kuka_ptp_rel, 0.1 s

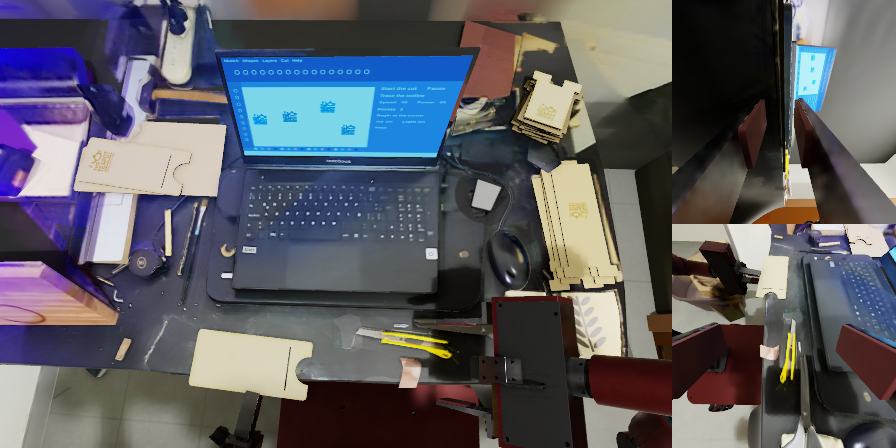R joints 123 -90 -102 -118 62 119 -32, 255 -59 178, 0 70 -71, 100 1 1, 91. L joints -27 -90 128 -104 -12 -50 -48, 161 239 -4, 99 -16 -1, 0 -1 100, 23. Camera 285 59 717, 26 7 -96, 6 -100 -6

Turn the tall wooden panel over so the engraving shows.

R: GRIP(91.8)
L: PTP_REL {A1 -0.09, A2 -0.06, A3 -0.02, A4 -0.07, A5 -0.04, A6 0.20, A7 0.02}
L: GRIP(23.2)
